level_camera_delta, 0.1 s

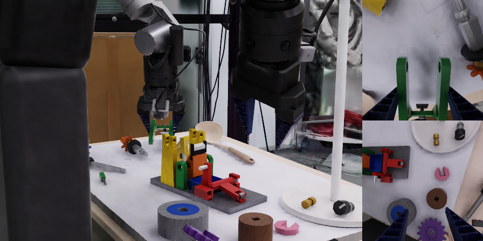R 135 201 830, 8 88 46, 72 27 -64, 56. L -54 332 1419, -1 97 24, -100 -1 2, 64. Camera 385, 0 21 98, 100 0 0

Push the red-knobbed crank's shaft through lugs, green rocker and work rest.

R505510493496504502501 L502491502499494497460
